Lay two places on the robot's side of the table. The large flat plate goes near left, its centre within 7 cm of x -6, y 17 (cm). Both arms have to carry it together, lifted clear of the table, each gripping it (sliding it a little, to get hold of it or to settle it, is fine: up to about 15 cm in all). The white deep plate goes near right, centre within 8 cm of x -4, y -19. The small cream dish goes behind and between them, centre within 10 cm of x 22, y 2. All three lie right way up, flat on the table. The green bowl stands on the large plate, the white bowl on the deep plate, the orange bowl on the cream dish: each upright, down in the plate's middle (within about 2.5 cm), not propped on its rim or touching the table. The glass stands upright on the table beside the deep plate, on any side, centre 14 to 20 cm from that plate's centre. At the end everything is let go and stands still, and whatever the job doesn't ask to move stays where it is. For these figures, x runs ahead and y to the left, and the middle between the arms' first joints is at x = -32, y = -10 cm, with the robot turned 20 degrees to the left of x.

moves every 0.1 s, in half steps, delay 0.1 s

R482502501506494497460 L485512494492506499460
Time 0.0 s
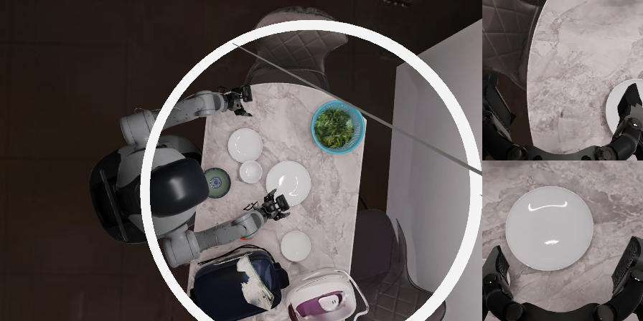C589 R557953210571558541549501413121e446942159 L520942322578562509510502400121e400938295

R464502501515488494460 L467524487482510499460
R426524494524474503460 L435548485465516501460
R402540490529462510460 L416562478453522502460
R400564476517458525460 L408576481446516513460
R407580473505454537470 L414576478442512522464
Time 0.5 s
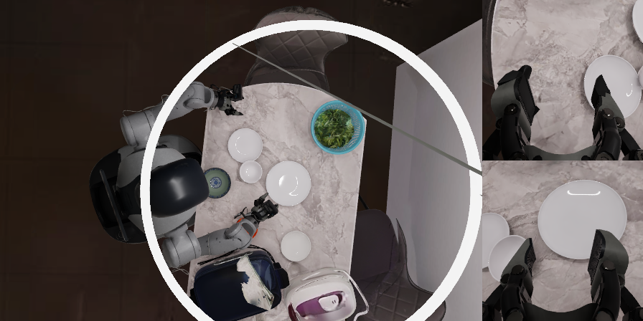C589 R541957213556549567568520429055e434938151 L507951316577560478494472404056e391936294

R413580474494454544486 L446558480442500528479
R415580476485456546495 L474546484445490533491
R399562486479470548500 L496536473447484533500e515498538
R382548494473484547500 L503538464447482535500e511496538
R374526507476498543500e490462444 L492552440453488536500
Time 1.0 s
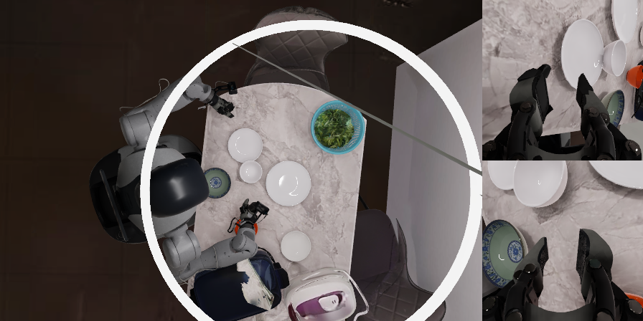C589 R514974208507568573574546450033e439932136 L498963311563559450513428432028e390935298

R381512512478510539500e484458443 L484560423457490532500
R408506505484508528500 L483548433469494522500e489496505
R437502505492506517500 L485536451480498515500e481490522
R469500502497504508500e501482478 L487522478493502509500
R488500502e509486479 L493508491
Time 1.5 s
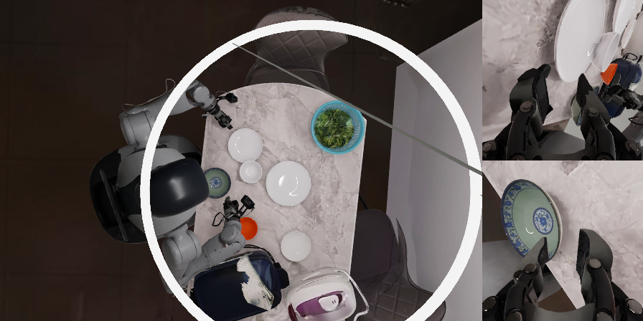C589 R491975209493577564556556439033e435926128 L496974298555556437534417456028e389934300

R497502495
hold
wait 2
R493518509
R485534518498498502500
R478546525e515498492
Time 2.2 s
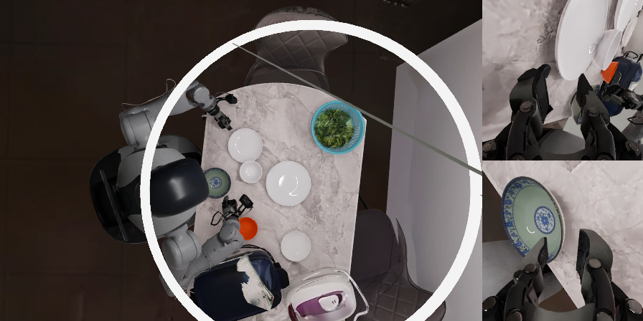C589 R489978210492577563556556439033e436925126 L495975298554555437534417456028e389934300

R480548529e513496492
R479546517
R482538516
R490520511
R497506506
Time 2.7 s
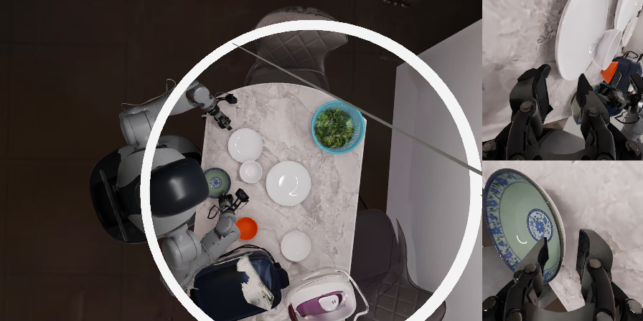C589 R484988215491577563556556439033e437925126 L495975298554555437534417456028e389934300

hold
hold
hold
hold
R500500500500500500468
R500500500500500500468
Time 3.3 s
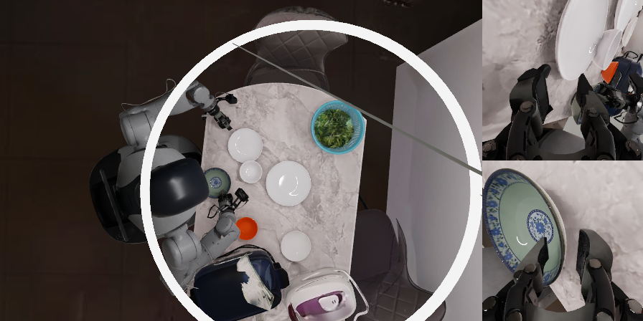C589 R484988216491577563556556439026e437926127 L495975298554555437534417456028e389934300

R500500500500500500481
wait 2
R500498502500500500496
R500482502502502500496
R502466502
R502460502
